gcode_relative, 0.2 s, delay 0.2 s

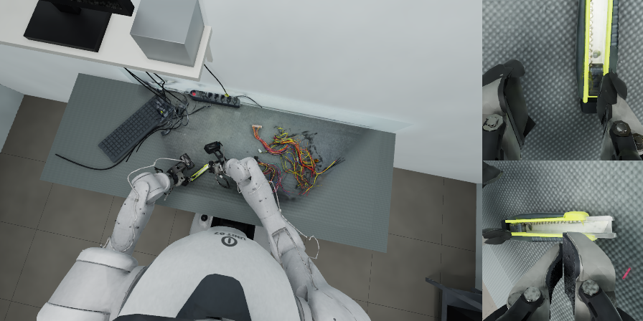R 311 171 49, -1 71 -70, 56 -58 -59, 0. L 260 269 32, 35 -29 -89, -63 -77 0, 51. Camera 253 0 900, 14 3 -99, 20 -98 0

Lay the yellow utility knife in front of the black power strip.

T1 G91 G1 X-2.0 Y-49.7 Z0.9 A-8.4 B-6.0 C8.6 S15.0
T2 G91 G1 X8.4 Y-15.9 Z-3.7 A3.4 B4.1 C0.1 S50.4
